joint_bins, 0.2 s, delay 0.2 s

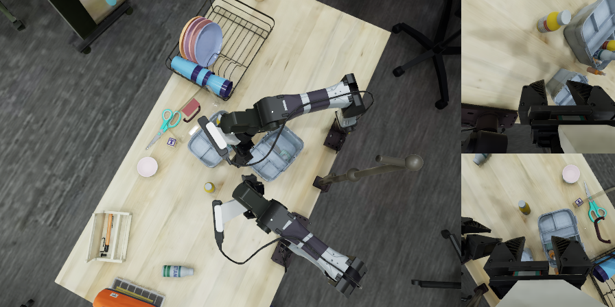R joints 39 108 106 -57 -11 -17, 350 88 212, 28 48 -83, 87 -50 0, 65. L joints -13 60 52 -58 8 -46, 232 169 142, 37 -21 -91, 45 -81 37, 56. Camera 239 257 1244, 9 -16 -98, -90 -45 -1

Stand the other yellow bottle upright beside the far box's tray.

139 141 138 135 137 140 179 86 111 103 162 92 148 155
